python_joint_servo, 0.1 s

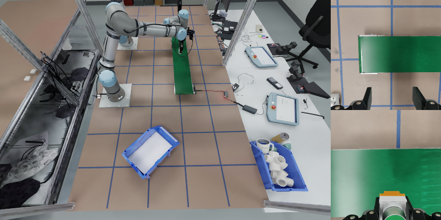R joints 114 -61 79 -109 -91 24, 572 22 153, 0 1 -100, 0 -100 -1, 37. L joints -88 -98 -77 -94 90 2, 557 259 363, 0 0 -100, 0 -100 0, 61. Camera 426 -1114 1013, 0 51 -86, 100 -1 -1
right.servo_j([1.985, -1.057, 1.380, -1.900, -1.581, 0.410])
right.gripper.move(0.037)
left.servo_j([-1.527, -1.703, -1.349, -1.637, 1.569, 0.027])
left.gripper.move(0.061)

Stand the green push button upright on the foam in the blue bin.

right.servo_j([1.956, -1.062, 1.386, -1.903, -1.581, 0.398])
right.gripper.move(0.021)
left.gripper.move(0.060)
